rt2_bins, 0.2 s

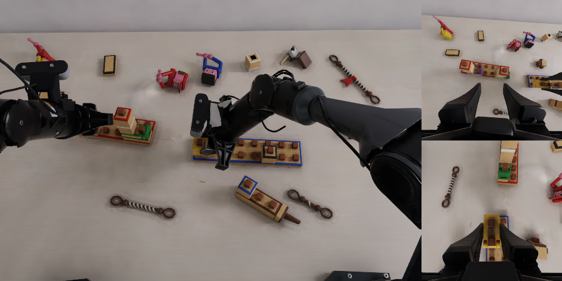R 324 9 68, 4 50 -87, 100 -9 -1, 31. L 326 241 178, 54 -11 -84, -7 -99 8, 46. Camera -4 8 698, 47 -1 -88, -2 -100 0

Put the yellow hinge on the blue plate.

0 128 127 126 128 128 128 255 128 128 128 129 128 128 135
